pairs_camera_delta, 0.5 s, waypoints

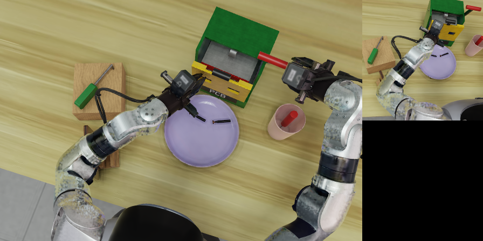R 220 -102 747, -35 -43 83, -34 89 32, 33. L 45 -97 864, 67 -55 49, -70 -69 19, 7. Camera 978, 0 -26 -97

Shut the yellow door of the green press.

R: position x=+0 y=+0 z=+0 rotation rx=+0.1 ry=+0.0 rz=+0.0 grip=+1 | L: position x=+0 y=-15 z=-6 rotation rx=+1.4 ry=+0.2 rz=-1.1 grip=-1
